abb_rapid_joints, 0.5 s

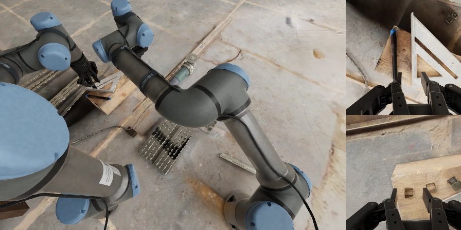R joints -43 -147 -32 -82 89 177, 703 256 149, 11 10 -99, -76 65 -2, 45. L joints -63 -96 -105 -69 90 -59, 513 423 179, 0 0 -100, 100 -8 0, 34. Camera 77 -38 734, 45 8 -89, 8 -100 -5
T_ROB_R: MoveAbsJ [-42.6,-147.1,-32.3,-82.0,89.1,176.7], vmax, fine, tool0;
T_ROB_R: g_MoveTo 44.8;
T_ROB_L: MoveAbsJ [-62.6,-95.9,-105.0,-69.2,90.3,-58.7], vmax, fine, tool0;
T_ROB_L: g_MoveTo 34.4;

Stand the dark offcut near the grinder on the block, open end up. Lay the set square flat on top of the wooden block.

T_ROB_R: MoveAbsJ [-43.4,-136.6,-44.2,-80.5,89.2,175.9], vmax, fine, tool0;
T_ROB_R: g_MoveTo 61.3;
T_ROB_L: MoveAbsJ [-62.6,-92.5,-102.7,-74.8,90.3,-58.6], vmax, fine, tool0;
T_ROB_L: g_MoveTo 61.6;
